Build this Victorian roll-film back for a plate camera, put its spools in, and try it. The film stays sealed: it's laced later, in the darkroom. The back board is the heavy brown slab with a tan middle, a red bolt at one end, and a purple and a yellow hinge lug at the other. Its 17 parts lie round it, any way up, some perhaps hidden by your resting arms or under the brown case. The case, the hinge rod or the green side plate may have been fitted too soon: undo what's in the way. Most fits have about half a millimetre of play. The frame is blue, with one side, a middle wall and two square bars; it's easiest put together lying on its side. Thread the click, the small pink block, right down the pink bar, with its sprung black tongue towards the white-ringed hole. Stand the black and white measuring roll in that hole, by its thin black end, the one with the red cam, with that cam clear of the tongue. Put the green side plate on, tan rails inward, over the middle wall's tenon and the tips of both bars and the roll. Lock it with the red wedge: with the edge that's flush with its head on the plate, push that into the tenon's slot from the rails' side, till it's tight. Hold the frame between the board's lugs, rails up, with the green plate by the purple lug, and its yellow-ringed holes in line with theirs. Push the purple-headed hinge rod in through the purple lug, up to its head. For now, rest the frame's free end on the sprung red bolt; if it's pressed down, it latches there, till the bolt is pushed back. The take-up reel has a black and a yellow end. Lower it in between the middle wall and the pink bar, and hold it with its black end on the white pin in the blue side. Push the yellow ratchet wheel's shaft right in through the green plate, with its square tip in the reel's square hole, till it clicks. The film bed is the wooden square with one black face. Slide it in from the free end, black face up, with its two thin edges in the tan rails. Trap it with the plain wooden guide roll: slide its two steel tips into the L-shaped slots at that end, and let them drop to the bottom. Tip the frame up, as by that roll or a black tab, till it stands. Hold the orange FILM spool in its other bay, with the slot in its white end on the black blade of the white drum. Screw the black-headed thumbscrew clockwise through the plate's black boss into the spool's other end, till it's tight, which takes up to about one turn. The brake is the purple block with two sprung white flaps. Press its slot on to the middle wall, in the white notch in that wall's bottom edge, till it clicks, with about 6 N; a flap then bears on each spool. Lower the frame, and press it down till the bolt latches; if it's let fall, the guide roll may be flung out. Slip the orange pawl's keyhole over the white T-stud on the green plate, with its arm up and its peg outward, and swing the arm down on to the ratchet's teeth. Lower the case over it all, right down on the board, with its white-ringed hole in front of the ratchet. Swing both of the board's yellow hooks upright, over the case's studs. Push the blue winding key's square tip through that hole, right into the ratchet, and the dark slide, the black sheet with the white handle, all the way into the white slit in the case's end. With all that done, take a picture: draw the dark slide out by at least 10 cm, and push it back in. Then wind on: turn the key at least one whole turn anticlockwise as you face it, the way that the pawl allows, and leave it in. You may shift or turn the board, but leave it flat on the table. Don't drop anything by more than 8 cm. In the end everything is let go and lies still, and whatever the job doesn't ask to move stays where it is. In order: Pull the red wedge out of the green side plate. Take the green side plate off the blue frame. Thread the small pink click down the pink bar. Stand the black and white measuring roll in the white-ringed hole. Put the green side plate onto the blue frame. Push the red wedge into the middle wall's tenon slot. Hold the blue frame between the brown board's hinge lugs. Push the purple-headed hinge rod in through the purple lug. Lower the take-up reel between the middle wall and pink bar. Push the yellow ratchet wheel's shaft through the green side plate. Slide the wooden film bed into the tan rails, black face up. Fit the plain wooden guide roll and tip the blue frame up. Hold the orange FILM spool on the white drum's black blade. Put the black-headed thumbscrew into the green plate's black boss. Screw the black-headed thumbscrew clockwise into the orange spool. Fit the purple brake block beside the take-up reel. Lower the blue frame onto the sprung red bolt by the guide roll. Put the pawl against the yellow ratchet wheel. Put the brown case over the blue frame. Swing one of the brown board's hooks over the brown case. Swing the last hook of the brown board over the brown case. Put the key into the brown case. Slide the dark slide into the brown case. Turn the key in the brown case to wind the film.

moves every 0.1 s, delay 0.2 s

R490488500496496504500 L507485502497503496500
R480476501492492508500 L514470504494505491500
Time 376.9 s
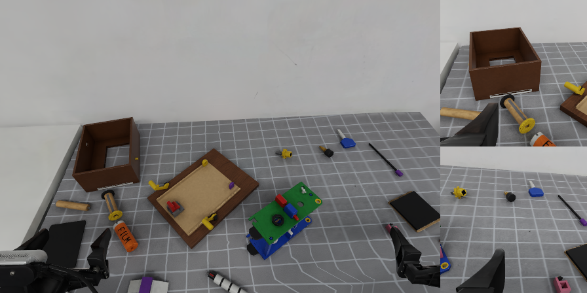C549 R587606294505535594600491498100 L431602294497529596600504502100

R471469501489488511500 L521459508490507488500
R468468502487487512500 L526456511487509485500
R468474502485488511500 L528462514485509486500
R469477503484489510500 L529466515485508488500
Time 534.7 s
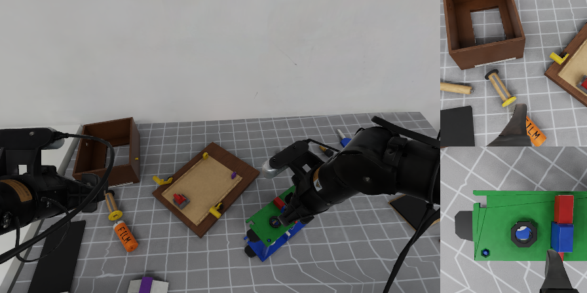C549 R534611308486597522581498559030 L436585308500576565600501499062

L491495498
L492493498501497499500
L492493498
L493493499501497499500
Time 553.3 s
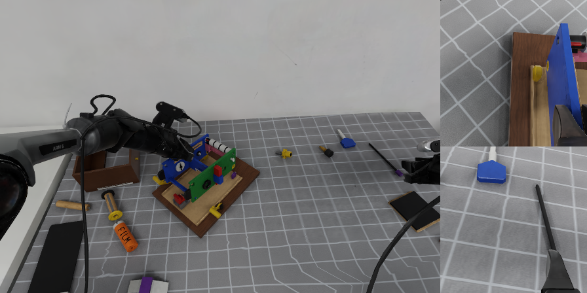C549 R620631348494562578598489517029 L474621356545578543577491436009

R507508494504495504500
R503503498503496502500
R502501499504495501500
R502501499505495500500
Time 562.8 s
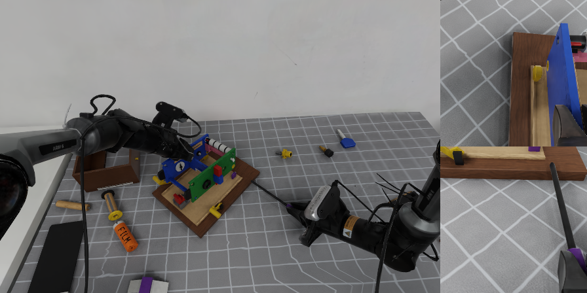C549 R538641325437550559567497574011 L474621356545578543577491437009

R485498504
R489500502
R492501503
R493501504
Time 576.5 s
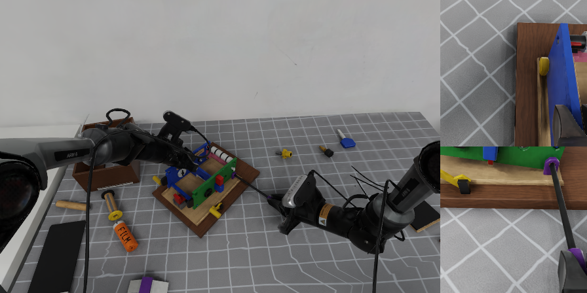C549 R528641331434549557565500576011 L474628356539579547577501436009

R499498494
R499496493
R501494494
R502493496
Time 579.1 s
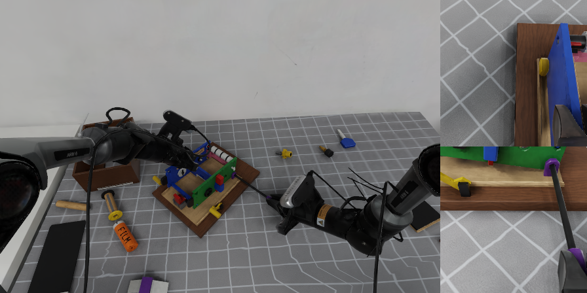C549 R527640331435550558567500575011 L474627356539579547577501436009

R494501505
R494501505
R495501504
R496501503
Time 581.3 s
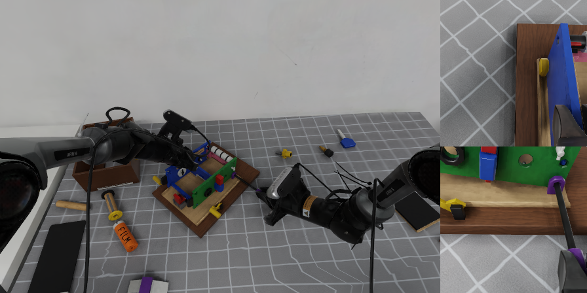C549 R521640336435550558566499575011 L474627356539579547576501435009

R494500505
R494500506500500501490
R494500506
R495500505
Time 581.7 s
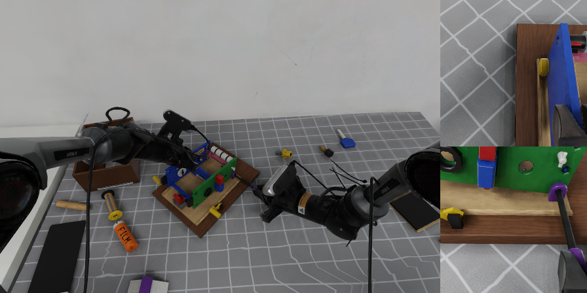C549 R519640338435550558566499575011 L474627356539579547576501435009

R495500505
R495500505
R494500506
R494500506
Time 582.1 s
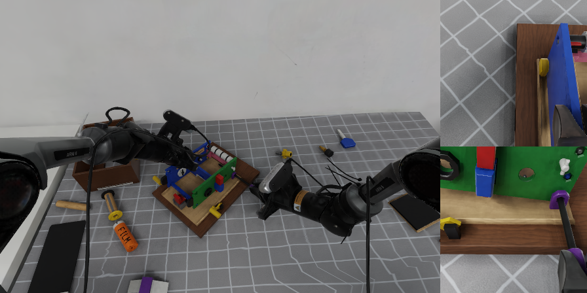C549 R517640340435549558566500575011 L474627356539579547576501435009

R495500505
R495500505
R495500506
R494500506
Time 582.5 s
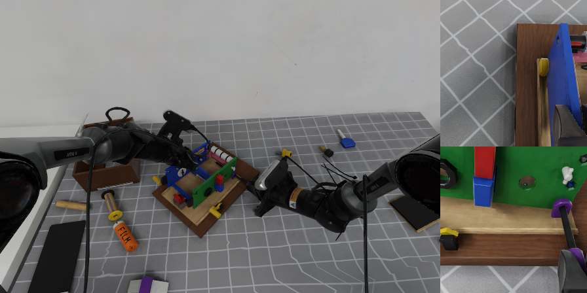C549 R515640342435549558566500575011 L474627356539579547576501435009

R494500506
R495500505
R495500505
R495499506
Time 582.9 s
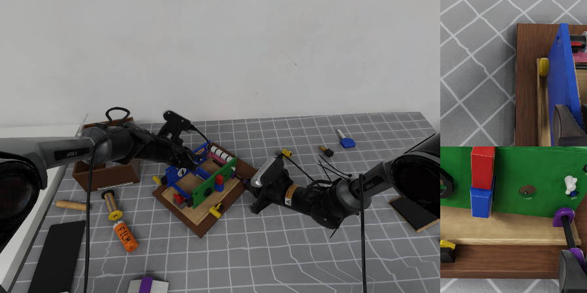C549 R513640343435549558566500575011 L474627356539579547576501435009

R494500506
R494500506
R495499505
R496500504
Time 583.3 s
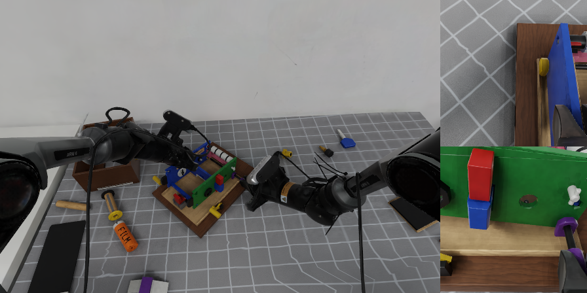C549 R511640345435549558566500575011 L474627356539579547576501435009

R497500504
R497499504
R497500504
R498500503
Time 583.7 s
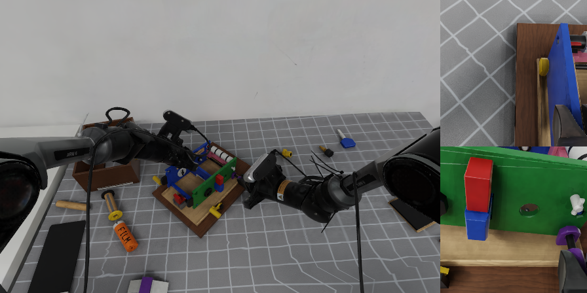C549 R509640347435549558566500575011 L474627356539579547576501435009

R498500502
R498500502
R497499503
R496499504
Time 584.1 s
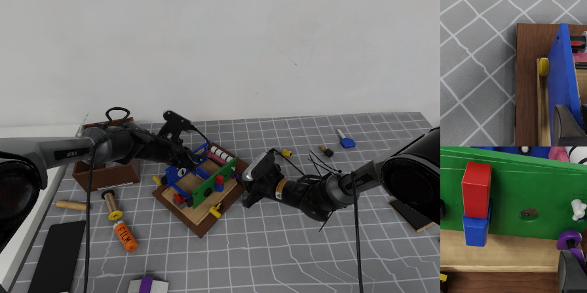C549 R508640347435550558566500575011 L474627356539579547576501435009

R500500500
R500500500
hold
hold
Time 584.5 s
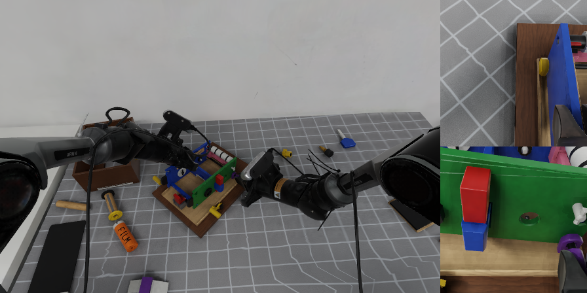C549 R508640348435550558566500575011 L474627356539579547576501435009

R500500501 L501500499
R498500502 L502500498500499499492
R498500502 L502500498501499500492
R498500501 L501499498
L500499499
R498500501 L500499500501500501492
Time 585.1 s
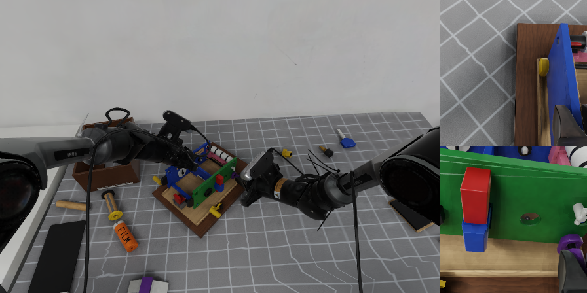C549 R508640348435550558566500575011 L474628356539579547577501436009

L500499501
L499499501501501501492
L499499502500501500492
L499500502
L501501502499502499492
L500502502499502498492
L500502501498501498492
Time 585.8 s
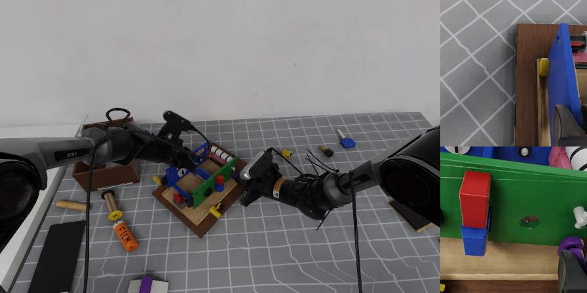C549 R507640348435549558567500575011 L474627356539579547576501436009

L501502500498500498492
L501502499499498499492
L501501498499497499492
L501501497499497500492
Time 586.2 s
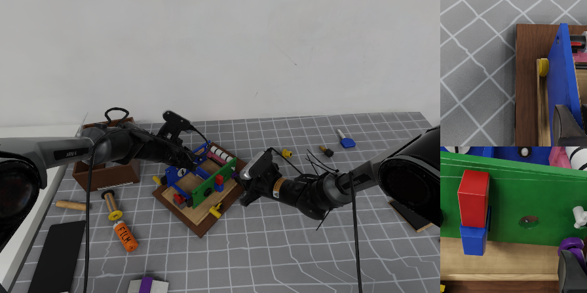C549 R507640348435549558567500574011 L474627356540579547576500435009

L500500497500496500492
L500499497501497501492
L501498498501498502492
L500498500501500502492
L500498501
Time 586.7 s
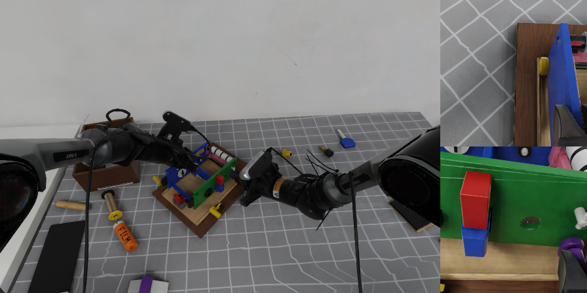C549 R507640348435549558566499575011 L474627356538579548577501437009

L500499503501503501492
L500499504501504501492
L500500504500505500492
L501501504499505498492
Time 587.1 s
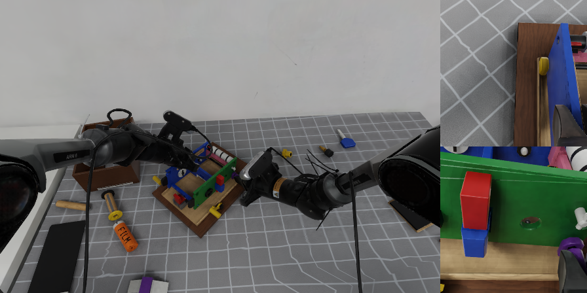C549 R507640348435549558566500575011 L474627356537579548577502437009

L500502503498503498492
L500503503498502497492
L500503501498500498492
L500503500498499498492
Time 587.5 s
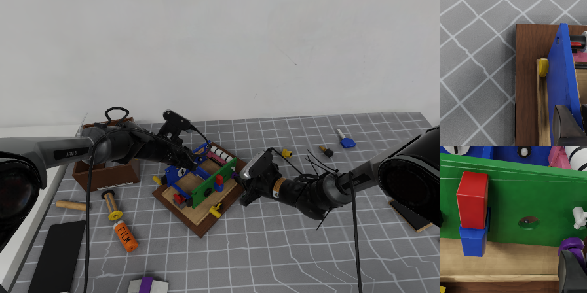C549 R507640348435549558567501574011 L474627356540579546576500435009

L500503499499497498492
L500502497499496499492
L501501497500496500492
L501500496500496501492
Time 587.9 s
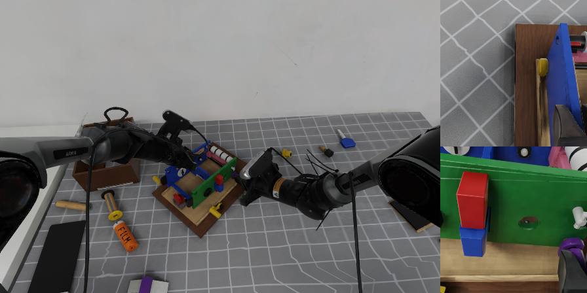C549 R507640348435549558567501574011 L474627356540579546576499435009

L500500499500498501492
L499500502500501500492
L499500502
hold
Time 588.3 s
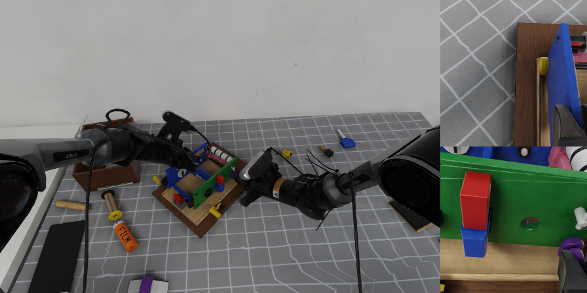C549 R507640348435549558566499575011 L474627356538579548577500437009

hold
hold
R501500500500500501520
R501500500500500501520
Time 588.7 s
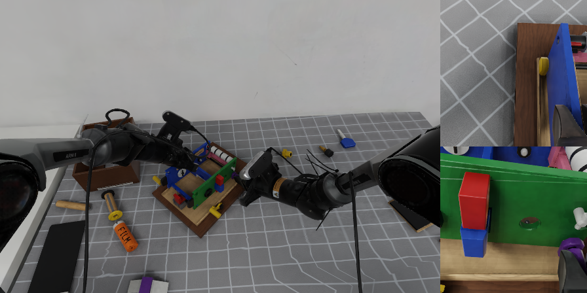C549 R507640348435549558567500575011 L474627356539579548577500436009

R501500500500500500514
R502501500
R502502500
R502502500
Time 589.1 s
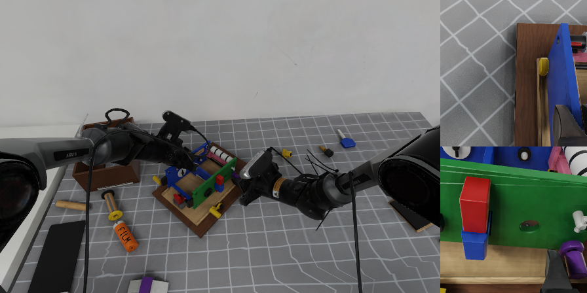C549 R507640348435549558567500574030 L474628356539579547577500436009

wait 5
L500501500
L501501499501501498492
L500502498502501498492
L500503498502500498492
L501502498
L500500500
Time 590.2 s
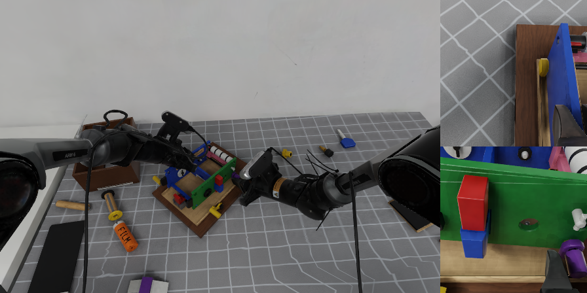C549 R507640348435549558567500575030 L474628356541578548576500435009

L500500500
hold
hold
L500500500500500500520
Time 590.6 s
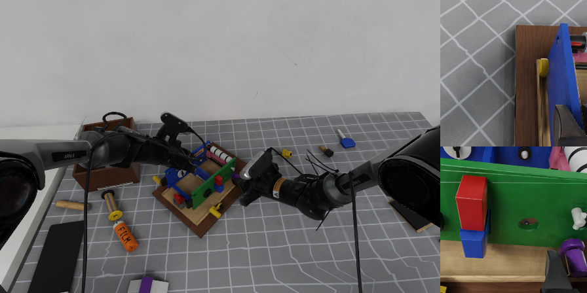C549 R507640348435549558567500575030 L474628356542577548576500435009

L500500500500500500520
L500501499500500500513
L499506495
L499508495
L499508495
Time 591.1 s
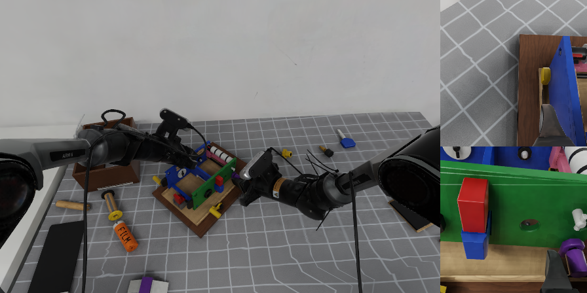C549 R507640348435549558567500575030 L474626357542575550577500436028

L499507495
L499506496
L500504497
L500503498
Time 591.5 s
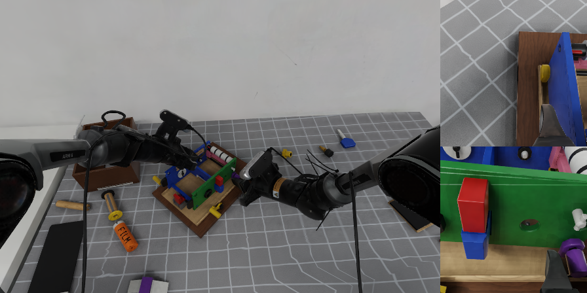C549 R507640348435549558567500575030 L474626357542576550577500436028

L500502499
L500502500
hold
hold
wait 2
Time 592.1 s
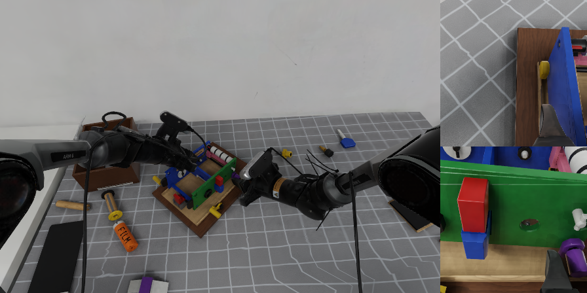C549 R507640348435549558567500575030 L474627356542576549577499436028

hold
R500500500500500500470
R500500500500500500470
R500499500500500500485
R500499500500500500489
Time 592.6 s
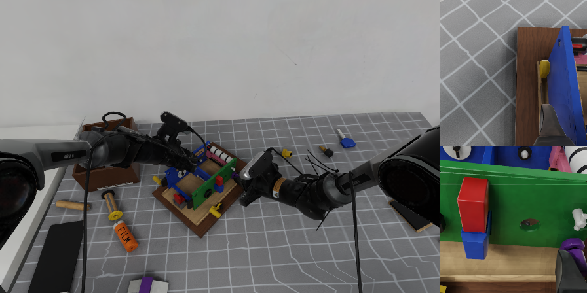C549 R507640348435549558567500575013 L474627356542576549577500436028

R500500500500500500490
R500500500500500500490
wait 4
R499500500
R498500501
R498500502
R497500503
R496500504
R496500504
R496500504
R500500500
hold
hold
hold
R500500500500500500520
R500500500500500500520
R500500500500500500514
hold
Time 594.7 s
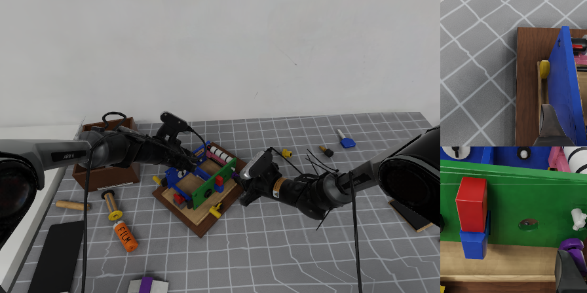C549 R507640348435549558567500575022 L474627356542576549577500436028

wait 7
R505497496
R510493492
R515488487503497499500
R515483488506495498500
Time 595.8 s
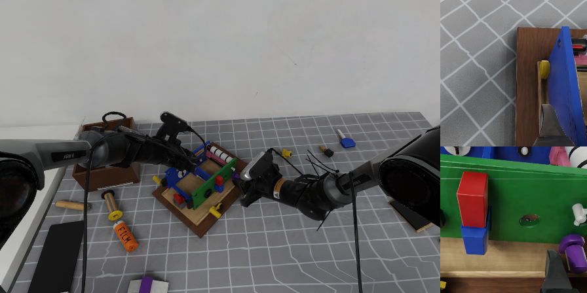C549 R508641347435550557567500575030 L474627356542576549577500436028

R512483493506495499500
R507486497510491497500
R505489499513487495500
R503491500516483493470
